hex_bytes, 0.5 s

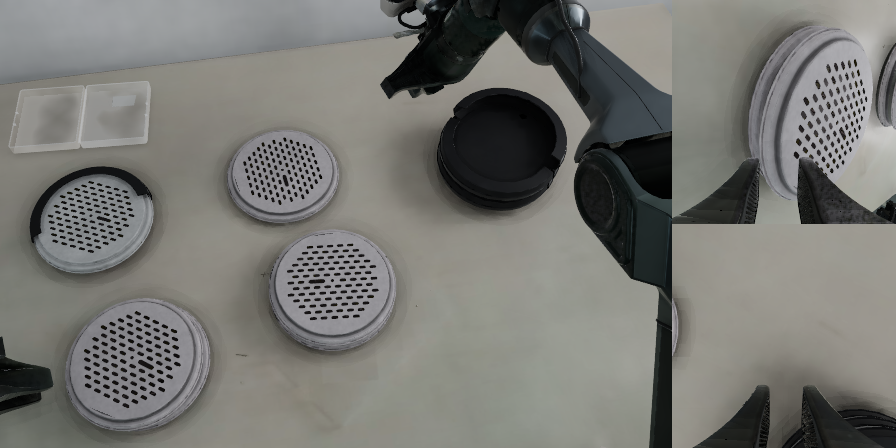R 107 592 557, -24 92 32, 82 2 58, 19. L -313 643 186, 64 71 28, 65 -70 29, 23. Camera 709, 0 86 51, 100 0 0

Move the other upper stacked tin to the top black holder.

655A6D72680782B832B9B800800800800800800C4E
